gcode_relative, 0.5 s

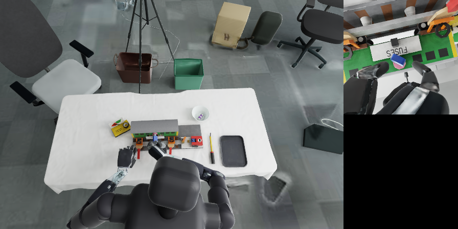R 361 98 111, 89 23 -39, -15 96 23, 40, tips 17 11 127, 21 80 147, 6 39 86, -11 34 83, -29 33 81. L 306 205 145, 76 -1 -65, 64 19 75, 0, tips -35 22 127, -30 57 141, -11 34 85, 6 36 82, 22 39 80. Camera -10 -12 1197, 46 2 -89, 7 -100 2

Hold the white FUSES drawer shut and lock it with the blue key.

T1 G91 G1 X-13.2 Y-2.0 Z-1.2 A10.0 B3.2 C0.1 S48.7
T2 G91 G1 X32.1 Y-32.6 Z-33.7 A2.3 B-4.0 C-4.5 S0.0
